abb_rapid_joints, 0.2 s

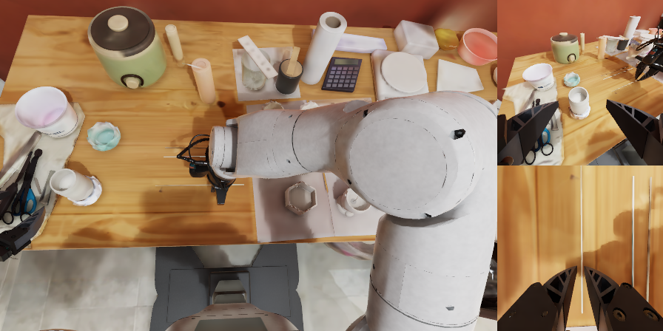R joints -143 94 121 -103 106 19 19, 345 31 22, 0 20 -98, 100 0 0, 13. L joints 130 -63 -167 -129 -16 49 -83, 257 405 192, 75 -32 -58, -41 -91 -2, 90. Camera 146 1 721, 34 -7 -94, -3 -100 7
T_ROB_R: MoveAbsJ [-143.3,93.8,121.2,-102.6,105.8,18.9,18.8], vmax, fine, tool0;
T_ROB_R: g_MoveTo 12.7;
T_ROB_L: MoveAbsJ [129.9,-62.9,-167.0,-129.5,-15.6,48.9,-83.0], vmax, fine, tool0;
T_ROB_L: g_MoveTo 89.8;

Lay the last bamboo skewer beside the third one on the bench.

T_ROB_R: MoveAbsJ [-136.2,88.3,119.2,-105.2,101.8,18.1,25.9], vmax, fine, tool0;
T_ROB_R: g_MoveTo 13.1;
